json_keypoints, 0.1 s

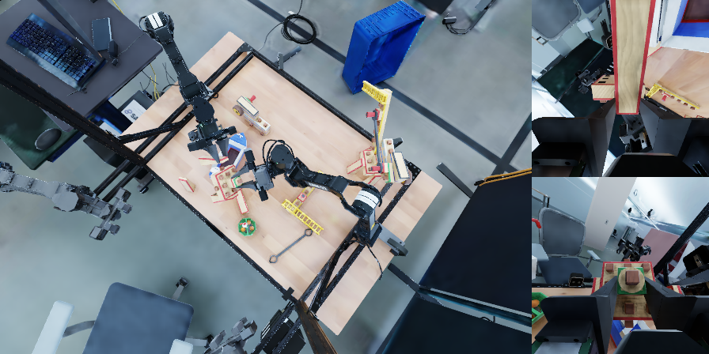R -182 24 209, -86 51 -6, 42 76 49, 31. L -152 118 217, -42 -76 -49, 82 -8 -57, 31. Camera -271 -193 1109, 18 16 -97, 65 -76 0
{"right": {"points": [-79.0, -37.2, 216.5, -192.6, 4.6, 196.6, -171.1, 43.6, 221.9]}, "left": {"points": [-102.6, 210.0, 276.3, -131.4, 116.2, 202.5, -173.4, 120.2, 231.8]}}

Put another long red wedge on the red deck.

{"right": {"points": [-78.9, -37.5, 216.5, -186.0, 16.2, 204.3, -177.7, 31.5, 214.2]}, "left": {"points": [-115.9, 204.5, 281.9, -158.7, 112.5, 217.1, -175.0, 114.2, 228.6]}}
